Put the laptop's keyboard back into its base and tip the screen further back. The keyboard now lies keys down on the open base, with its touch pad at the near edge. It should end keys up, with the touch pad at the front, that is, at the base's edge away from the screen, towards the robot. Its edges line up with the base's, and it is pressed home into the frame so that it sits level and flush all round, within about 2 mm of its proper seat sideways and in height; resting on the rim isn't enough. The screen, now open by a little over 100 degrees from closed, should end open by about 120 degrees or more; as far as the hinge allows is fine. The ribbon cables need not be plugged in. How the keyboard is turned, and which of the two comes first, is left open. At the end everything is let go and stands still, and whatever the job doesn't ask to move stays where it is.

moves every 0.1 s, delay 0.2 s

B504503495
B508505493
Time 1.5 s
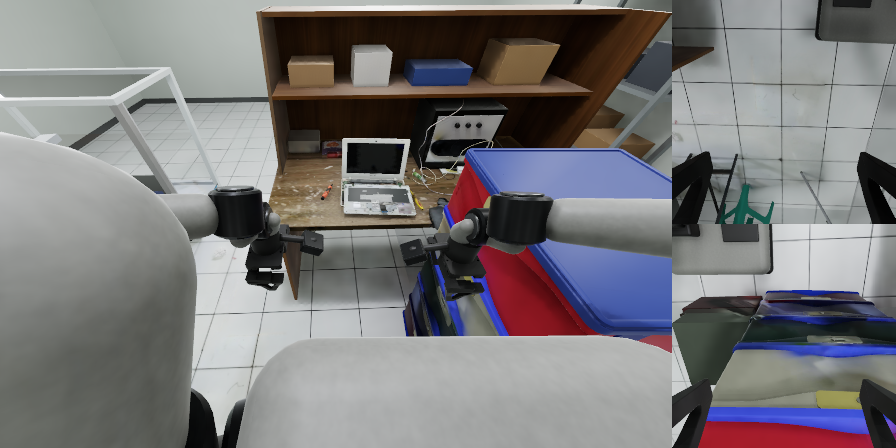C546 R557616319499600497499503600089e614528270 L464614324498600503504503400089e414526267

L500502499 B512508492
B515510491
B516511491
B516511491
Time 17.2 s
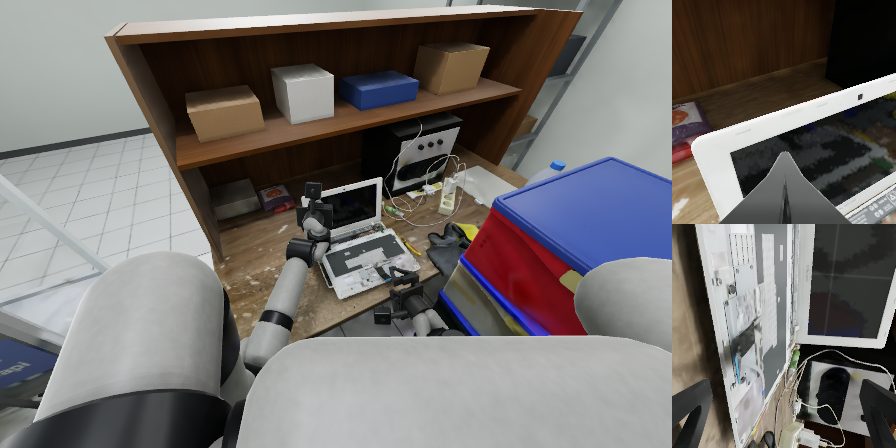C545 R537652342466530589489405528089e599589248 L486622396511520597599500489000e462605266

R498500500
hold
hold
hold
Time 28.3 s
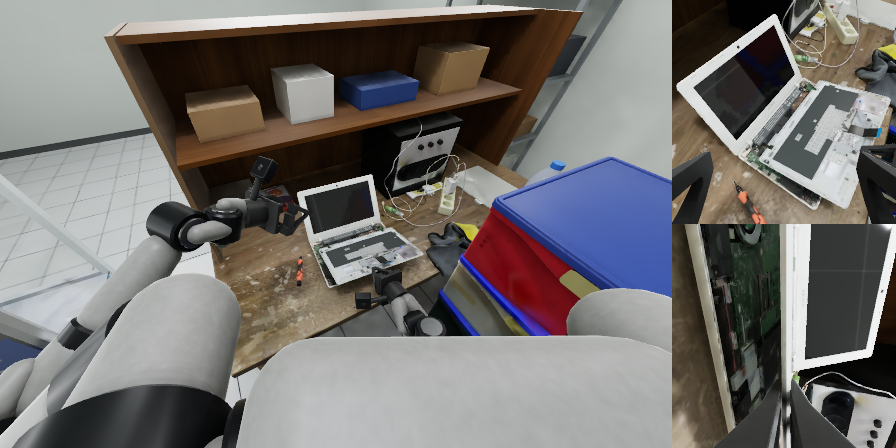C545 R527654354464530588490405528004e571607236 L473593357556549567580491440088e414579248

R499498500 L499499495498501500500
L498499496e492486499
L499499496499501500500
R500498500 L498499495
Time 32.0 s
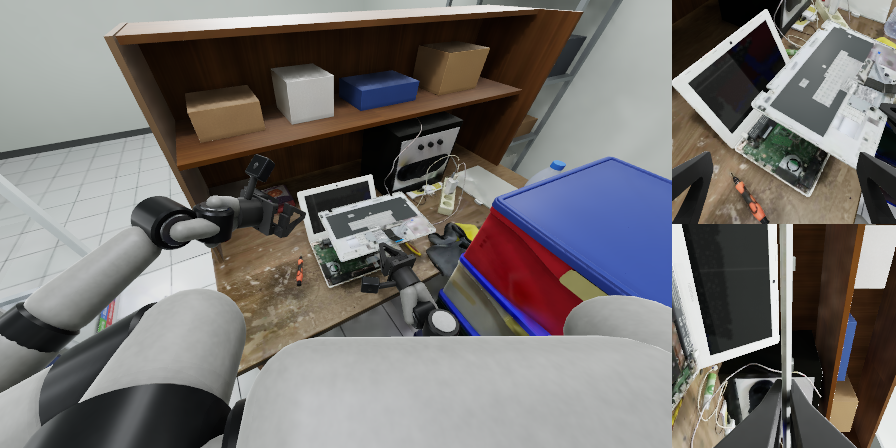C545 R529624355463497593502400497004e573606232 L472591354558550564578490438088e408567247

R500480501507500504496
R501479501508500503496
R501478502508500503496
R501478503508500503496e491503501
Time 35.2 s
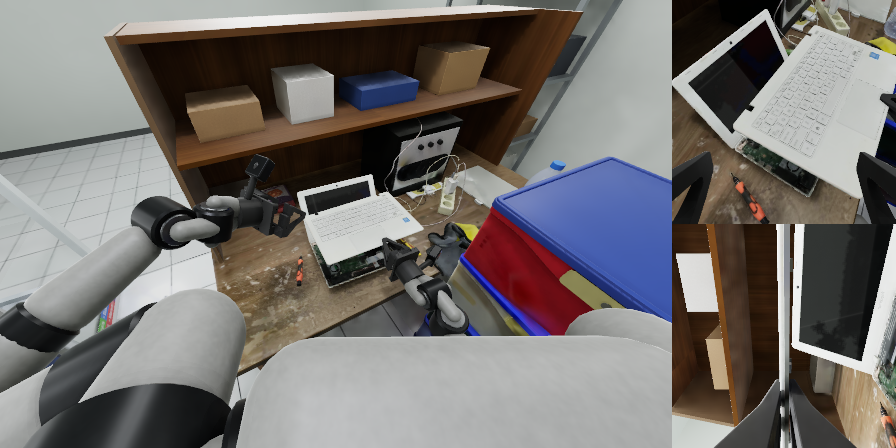C545 R531625358463503593502600497004e558610229 L472591354558550564578490438088e408567247

R499511504494499498496
R499513504493499498496
R498513504493500498496
R498511504494500498496
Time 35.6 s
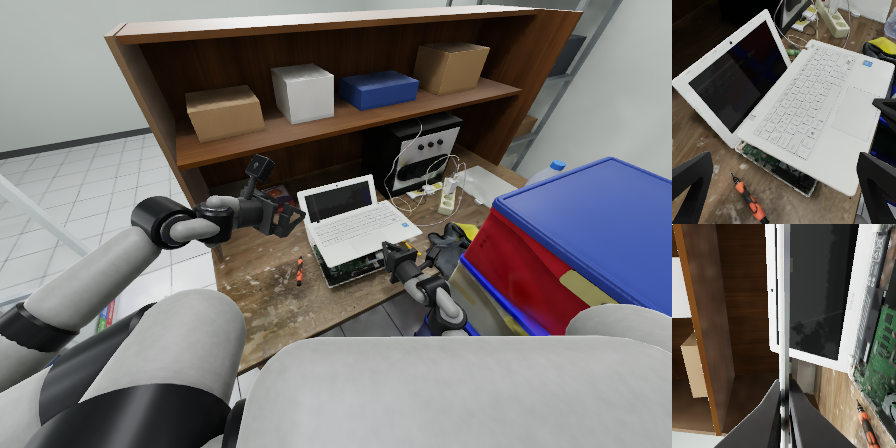C545 R532631359463515592506599486004e559610231 L472591354558550564578490438088e408567247

R498510504495500499496
R498509505496500500496
R498508505497500500496
R498508504497500499496e507499508
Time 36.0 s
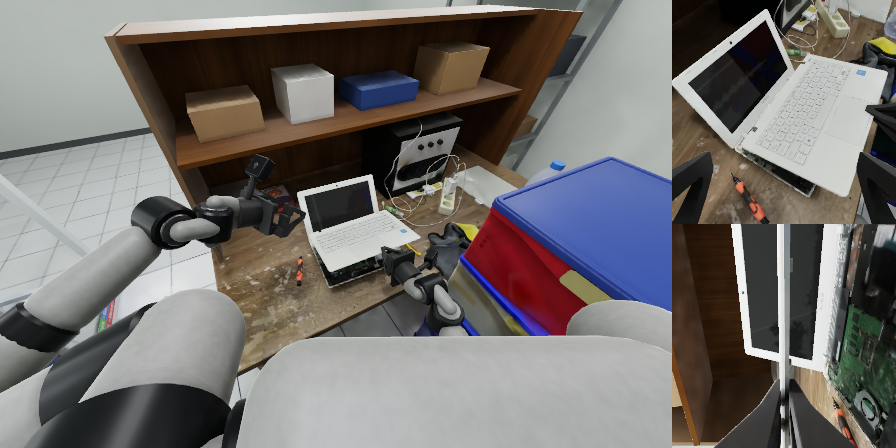C545 R532637360464524590509597478004e560610234 L472591354558550564578490438088e408567247

R498506504497500499496e508499507
R498506503
R499506502498499500496
R498503501
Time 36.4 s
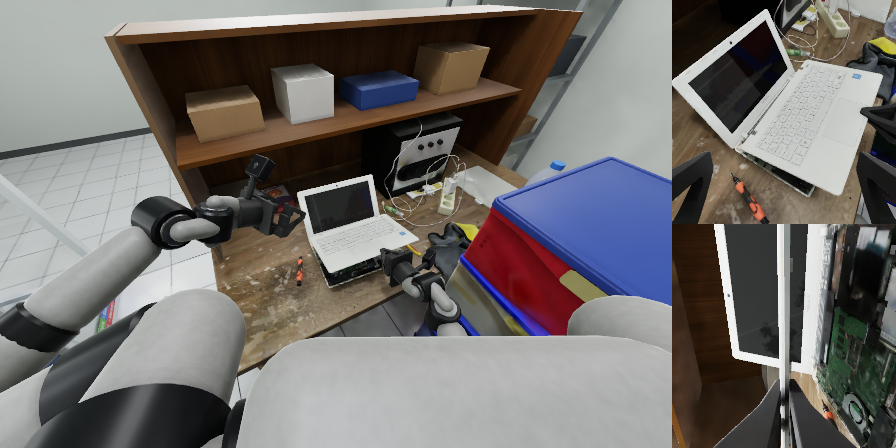C545 R532640361465528589511596475004e561610236 L472591354558550564578490438088e408567247

R498501503
R498503503
R497504502500500501496
R497501503
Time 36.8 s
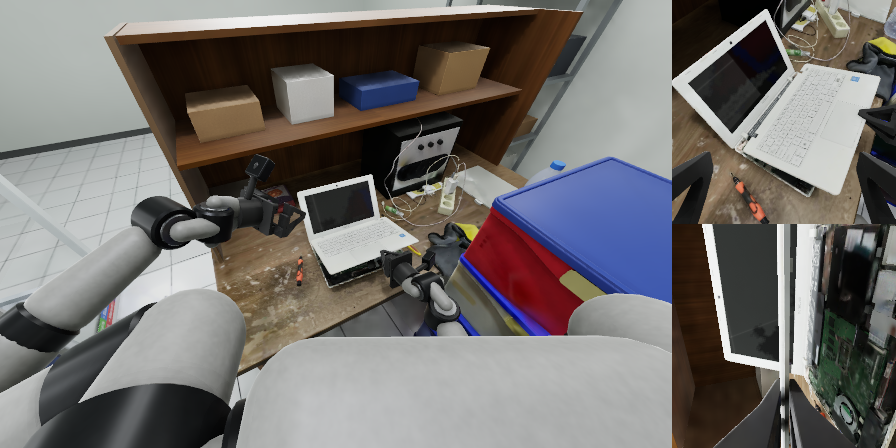C545 R533643361465530588512595472004e562610237 L472591354558550564578490438088e408567247

R496500504e508498505
R496500504501500501496e509498506
R497500503
R499502503
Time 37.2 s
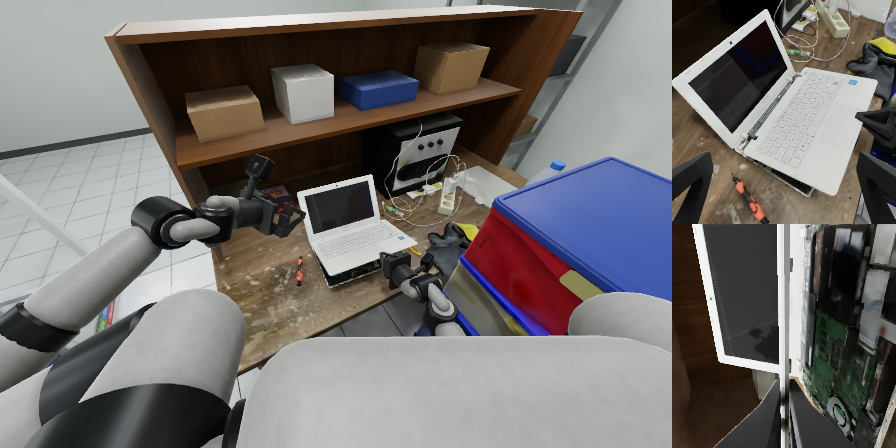C545 R532645361465531588512595471004e563610237 L472591354558550564578490438088e408567247

R497501503
R497500503
R497500504501499501496
R497501504
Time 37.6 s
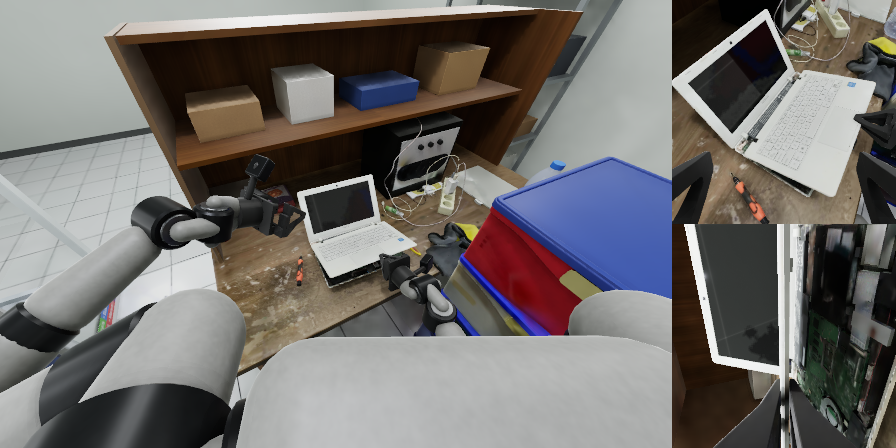C545 R533647361465532588512595471004e564609238 L472591354558550564578490438088e408567247

R497499504
R497497503e506498503
R497496503e506498503
R496495502
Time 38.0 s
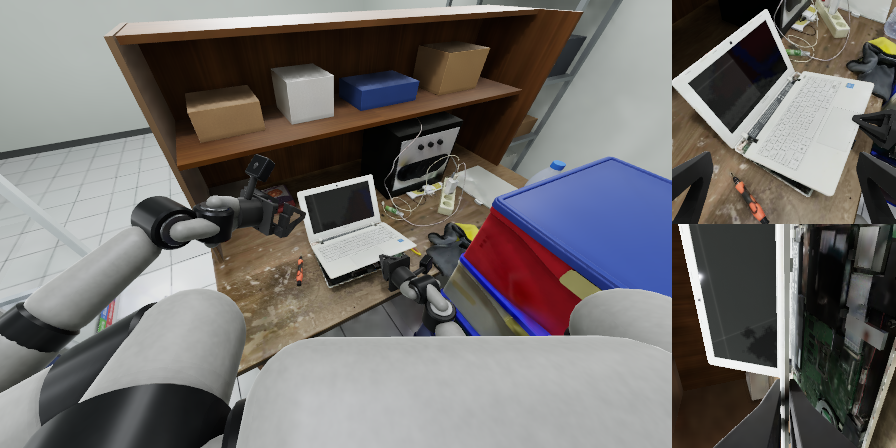C545 R532648362465532588512595470004e565609239 L472591354558550564578490438088e408567247

R498497502
R498496502
R498497501
R498498501
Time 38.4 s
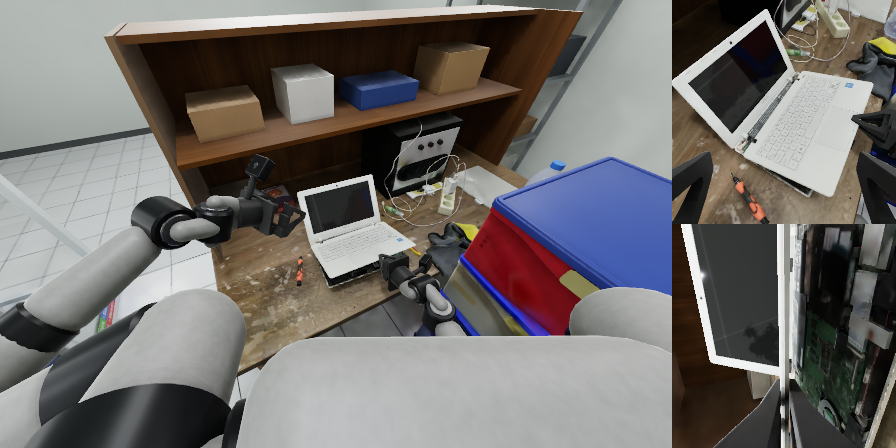C545 R532648362464531588512595471004e566609239 L472591354558550564578490438088e408567247

hold
hold
hold
hold
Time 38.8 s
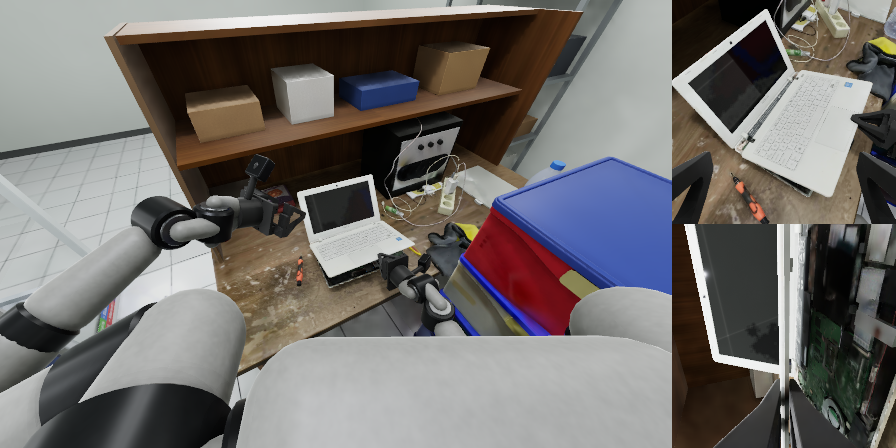C545 R532647362464531588512595472004e565609240 L472591354558550564578490438088e408567247

hold
R500504505499501500496
R499507510500502500496
R498505509
R496503509501502501496
R497506510
R497508509
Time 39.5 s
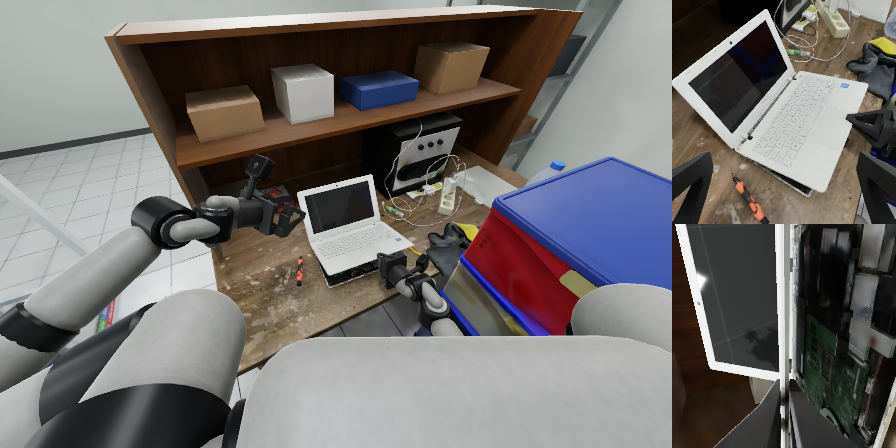C545 R531650365466531589510595471004e564609243 L472591354558550564578490438088e408567247

R497506508500501499496
R498504505500501499518
R498504502500500500518e504498505
R499505500499500500532e506498504
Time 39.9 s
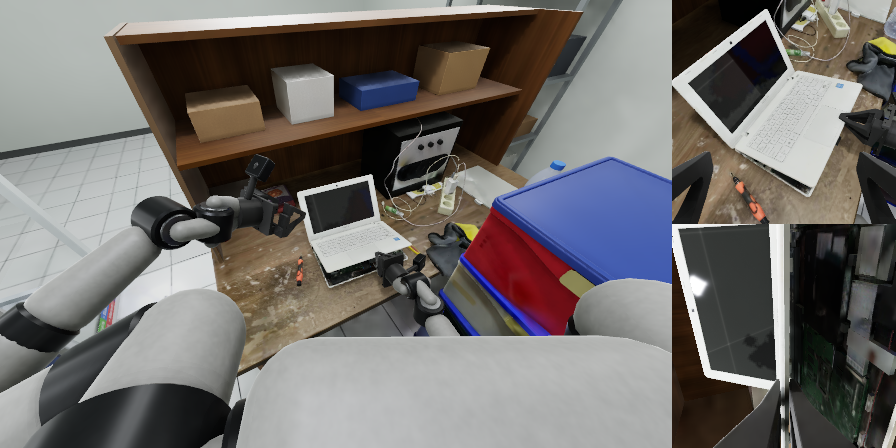C545 R530653368467530589509595471007e563609246 L472591354558550564578490438088e408567247

R500506500499500499519
R502508499499500499527
R500507498499500499518
R500506499499500499527
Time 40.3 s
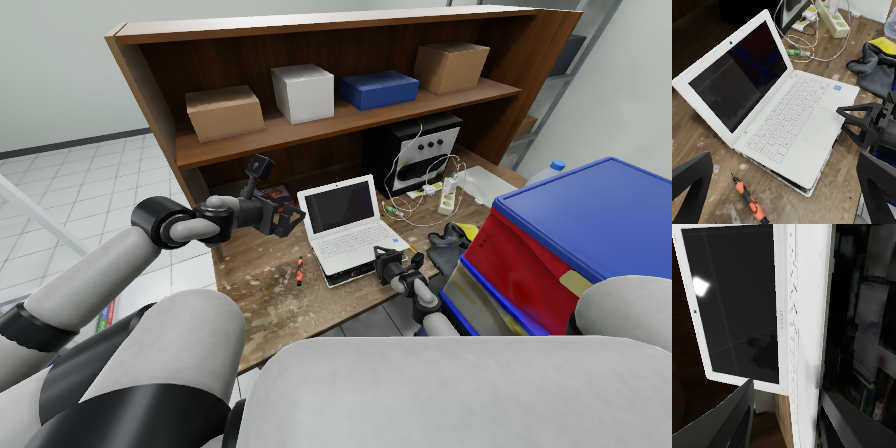C545 R530653369468529590509596472045e564609247 L472591354558550564578490438088e408567247

R499507499499500499519
R500507499499499499528
R499507499499500500519
R502505493499500500510
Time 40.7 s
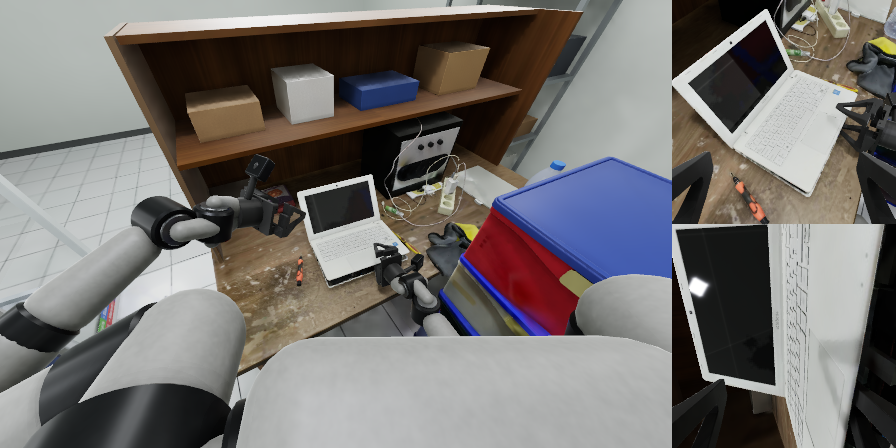C545 R530655369468530590509596472080e564609248 L472591354558550564578490438088e408567247

R504504487
R506503484
R507508481
R507504483498500499492e511498487
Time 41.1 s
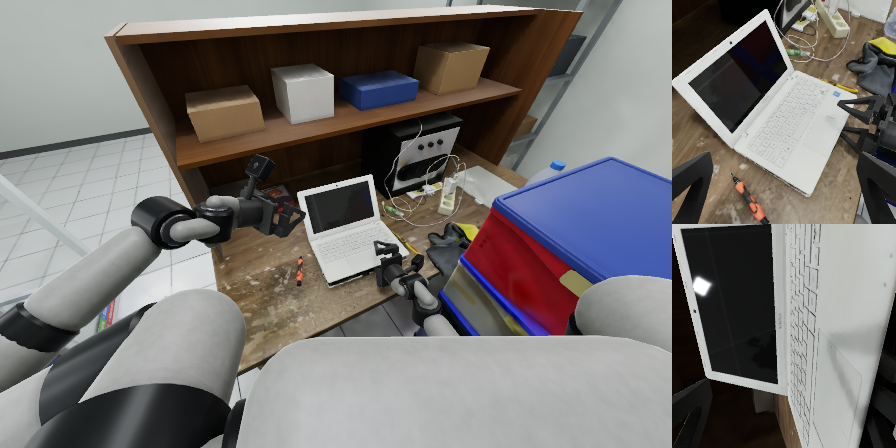C545 R531654367467528590509596473089e565609246 L472591354558550564578490438088e408567247

R506499487498500499492e511497489
R501499492496500498475
R497499497495500498481
R493507501493501498470
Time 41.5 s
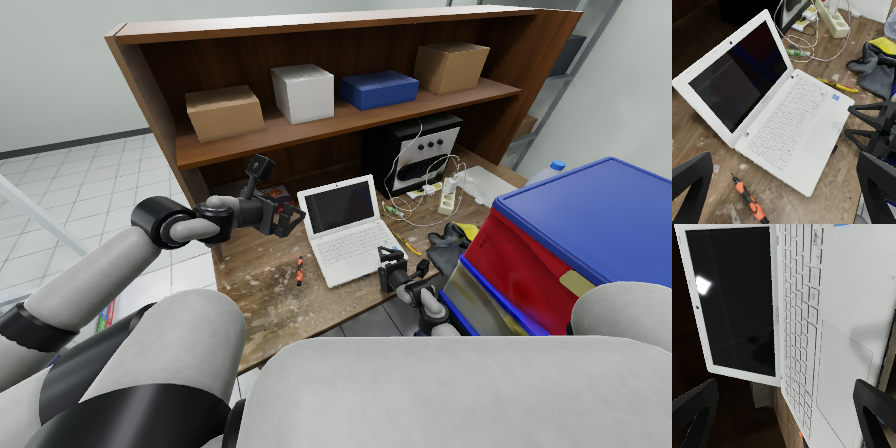C545 R533652364468529590510596472066e567609243 L472591354558550564578490438088e408567247

R492512504492502497481
R491513506491501497490
R493512504492501497500e499499513
R495511504493501497481e501498513
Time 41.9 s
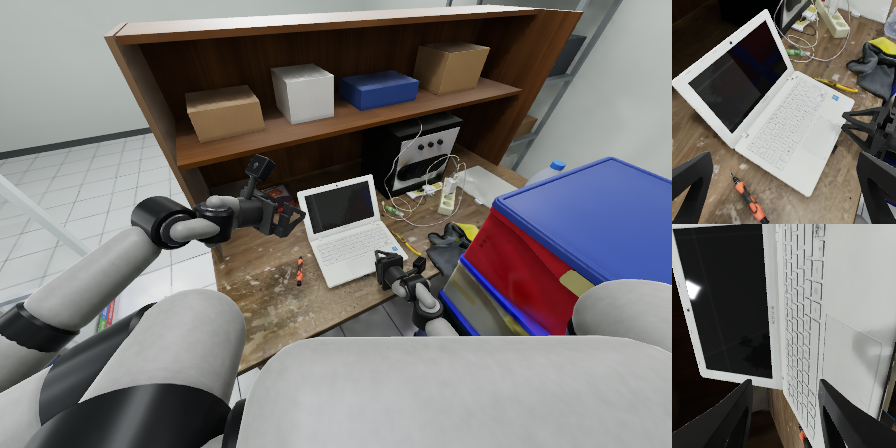C545 R529653365469536588510593465040e566609245 L472591354558550564578490438088e408567247

R495512502493501497480
R498513501493501498490
R494511501494501498500
R495510501494501498500
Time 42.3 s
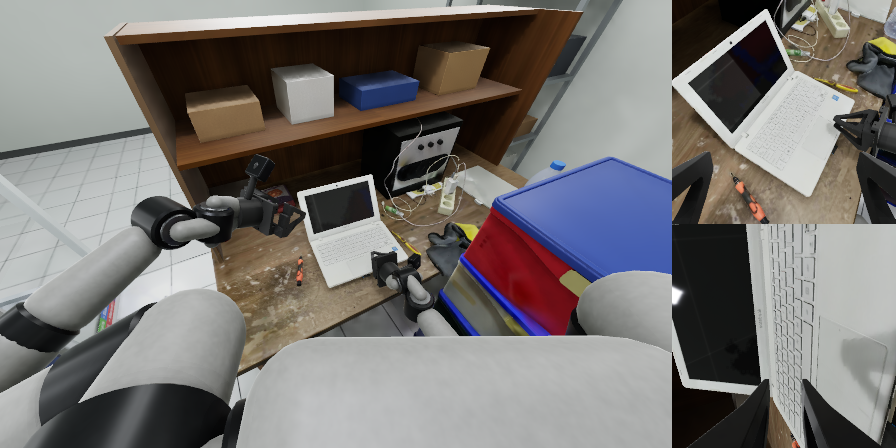C545 R527656368472542586512591460019e565608250 L472591354558550564578490438088e408567247

R495510500494501498500e503497510
R498509499495500498500e507496509
R499509498496499498480
R503511498495501497480
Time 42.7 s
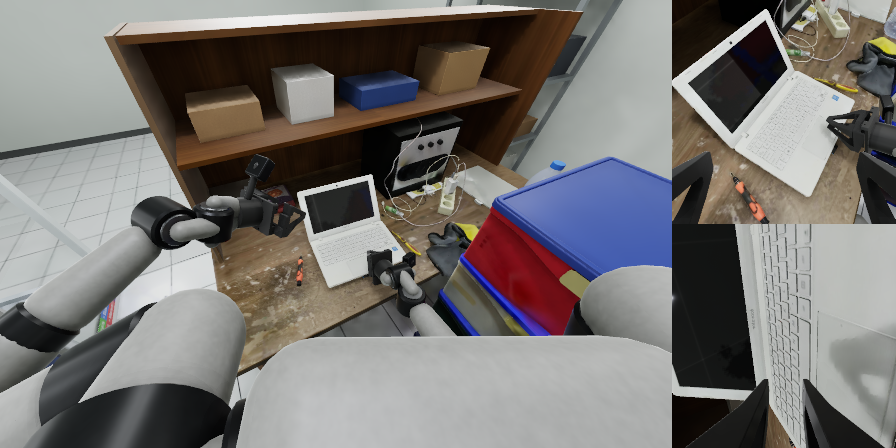C545 R523656370472545585512589457020e564608254 L472591354558550564578490438088e408567247

R500511498494501498492
R499509499495501498500e504496509
R497508499496500498500e506495511
R499509499496500498500
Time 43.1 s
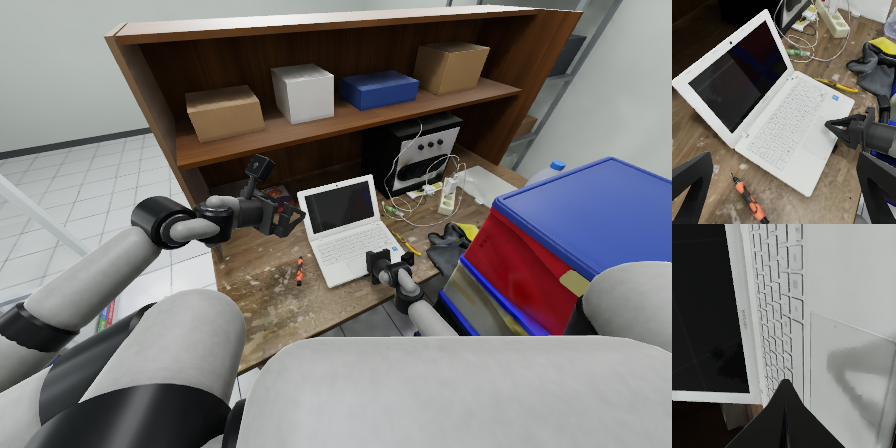C545 R524658371474548584513588454000e565607256 L472591354558550564578490438088e408567247

R502511499495501498500
R500510499495501498500
R498508499495501499500e505495511
R499508499495501498500e507494512
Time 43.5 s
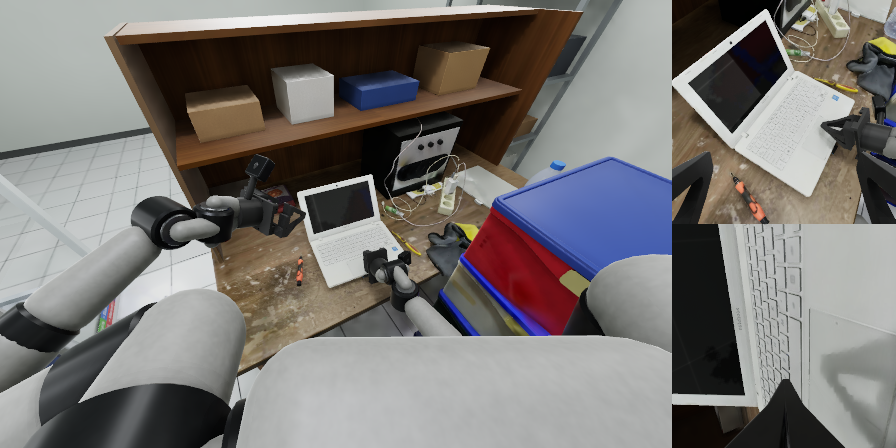C545 R523660372475551582514586451000e566606260 L472591354558550564578490438088e408567247

R500508499496500498500
R504508498496500498500
R503508496496500499500
R503506496497500499500
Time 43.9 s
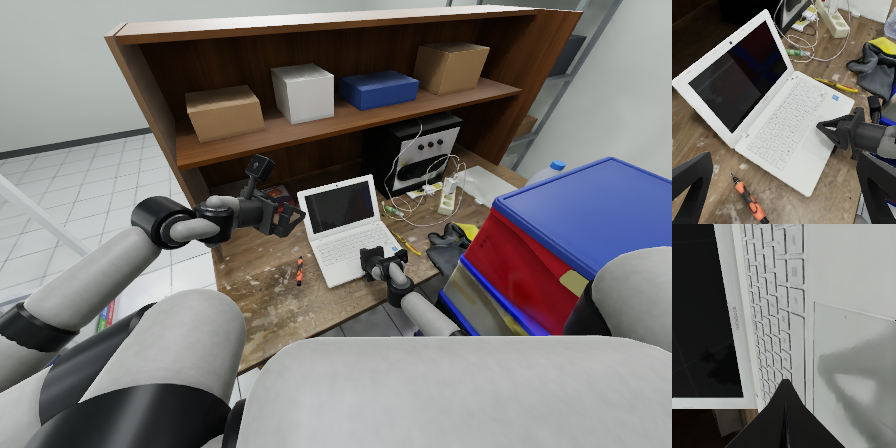C545 R521660373475553581514585449000e567604263 L472591354558550564578490438088e408567247

R503507496497500499500
R502507495497500499500
R503507495497500499500
R502505496
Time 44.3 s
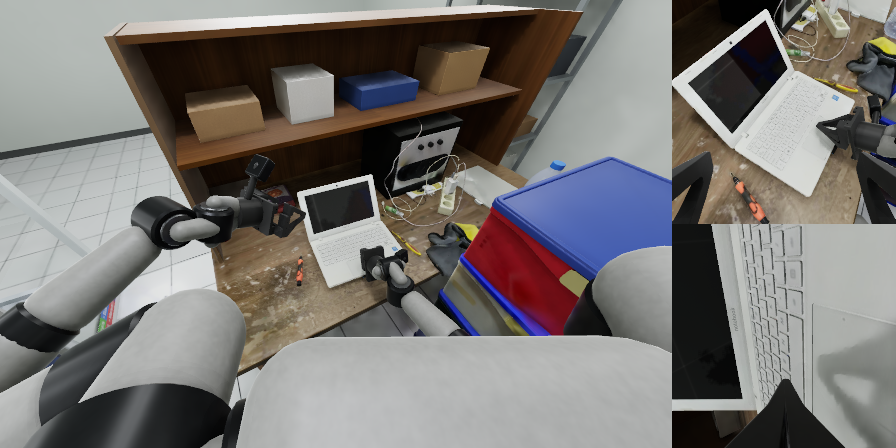C545 R521661373476554581514584448000e567604263 L472591354558550564578490438088e408567247

R501503498
hold
hold
hold
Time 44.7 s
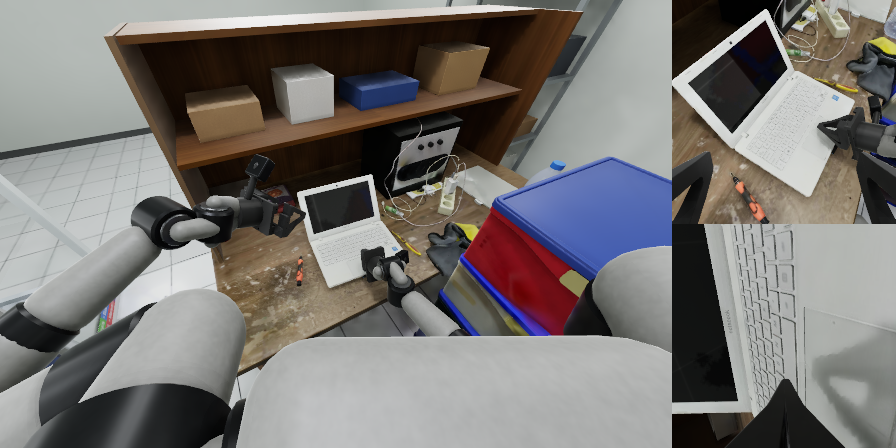C545 R522661373476555580515584447000e567604263 L472591354558550564578490438088e408567247

hold
R500502500
R500504500
R500505500
R499503501e507494508
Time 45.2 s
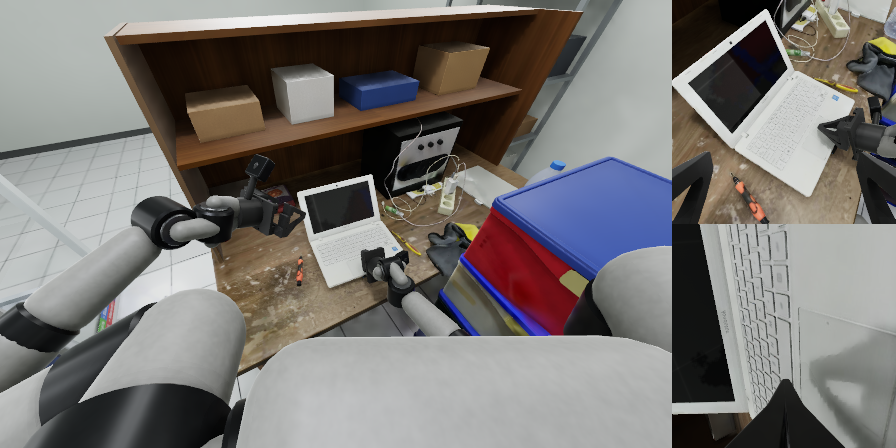C545 R522663372476556579515583446000e567604264 L472591354558550564578490438088e408567247

R498500502e509493509
R500498504
R503500504
R501502502
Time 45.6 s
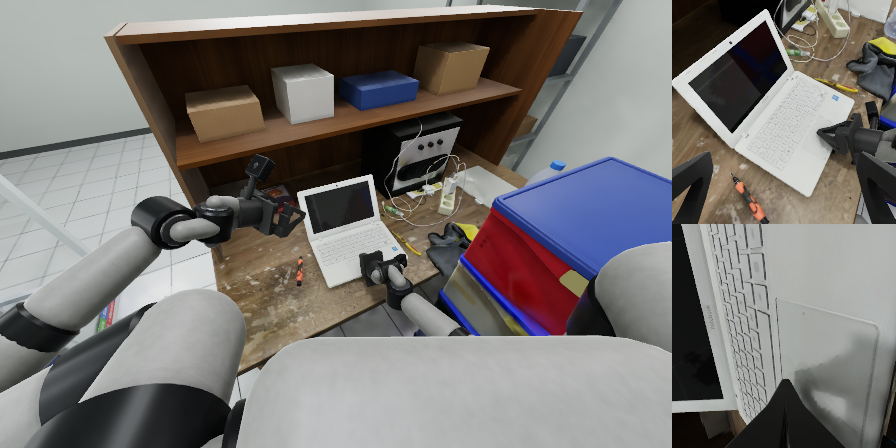C545 R521665371475557579515582445000e568603266 L472591354558550564578490438088e408567247

R500502501e507494508
R500501502e508492510
R500499503
R502499503
